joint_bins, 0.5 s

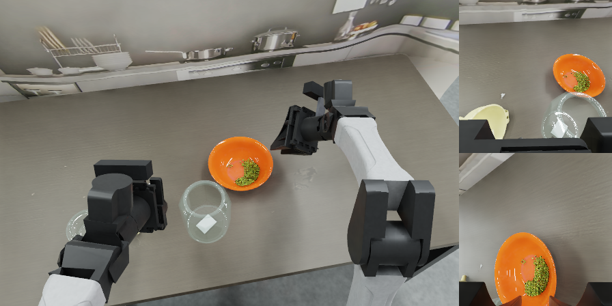R joints -11 116 96 -38 -36 13, 474 -207 125, 54 48 -69, -4 -80 -59, 34. L joints -18 70 55 -19 2 -7, 336 99 180, 77 -29 -57, -27 -96 13, 37. Camera -1 2 824, 57 -10 -82, -17 -99 0

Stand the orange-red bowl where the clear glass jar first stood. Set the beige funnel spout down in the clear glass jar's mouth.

127 148 136 131 125 124 116 127 117 114 134 117 193 125
